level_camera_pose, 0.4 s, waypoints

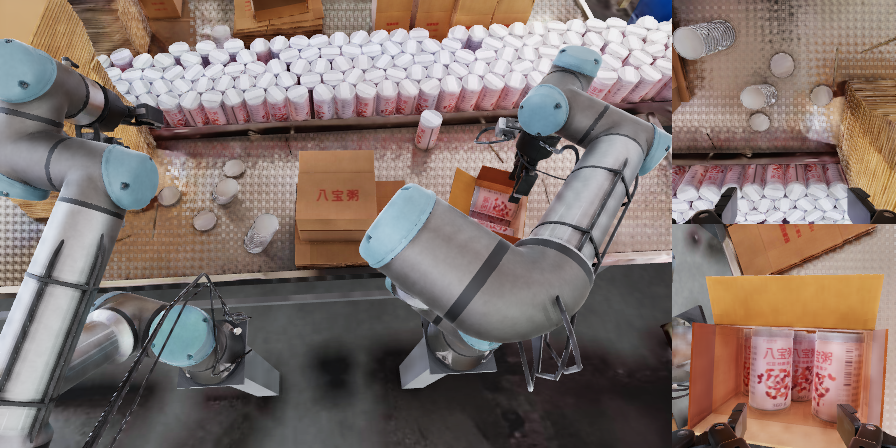R 399 786 501, -6 97 -25, 29 26 92, 76. L -413 597 542, -4 87 49, -100 -1 -5, 88. Camera 1020, -2 88 47, 100 2 0
R600696375494597475529526592076 L397649386496587549400499495088

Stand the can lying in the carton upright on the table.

R592715365495598478533522592076
